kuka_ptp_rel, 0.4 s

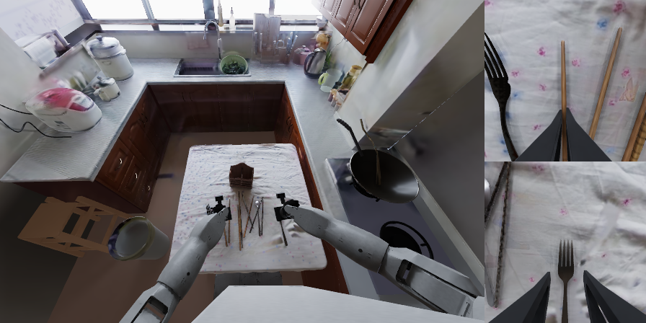R joints -18 -38 62 85 -87 -39 -44, 433 -164 49, 17 3 -98, 15 -99 0, 40. L joints -2 17 -28 -80 65 42 -48, 434 165 16, 22 5 -98, 20 -98 0, 5. Torso joints -40. Base. Head 0 55. Camera 161 58 963, 57 -1 -82, 0 -100 1

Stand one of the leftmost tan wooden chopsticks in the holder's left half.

R: GRIP(39.2)
L: PTP_REL {A1 -1.17, A2 0.63, A3 0.00, A4 -3.39, A5 -1.31, A6 -1.97, A7 -0.33}
L: GRIP(0.0)
